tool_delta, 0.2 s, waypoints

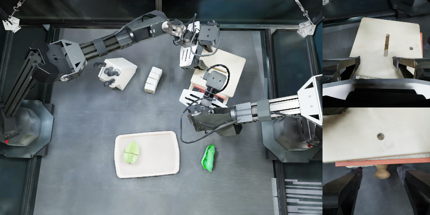R 151 811 253, 26 77 58, 91 1 -42, 47. L 153 771 370, 71 69 -17, -23 0 -97, 61. Camera 894, -1 97 25, 100 1 0

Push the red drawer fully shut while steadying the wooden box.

R511503509499500499499 L489508512498496502501
